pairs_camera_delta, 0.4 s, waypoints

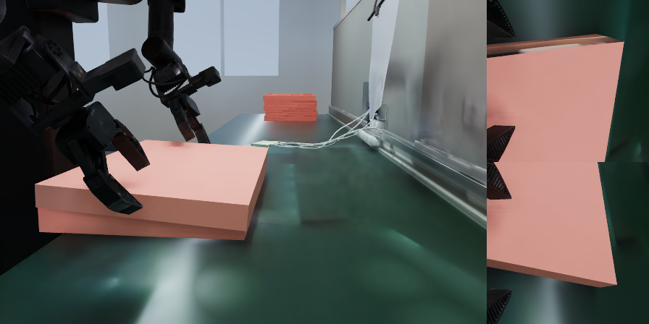R -154 51 669, 49 69 53, 8 57 -82, 103. L -112 -32 1117, 37 85 -36, -31 -25 -92, 103. Camera 239, 0 -98 -18

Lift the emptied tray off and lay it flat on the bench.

R: position x=-7 y=-5 z=+27 rotation rx=+0.3 ry=+1.1 rz=+0.1 | L: position x=-6 y=+2 z=-16 rotation rx=+0.0 ry=+1.2 rz=+0.1 grip=-1
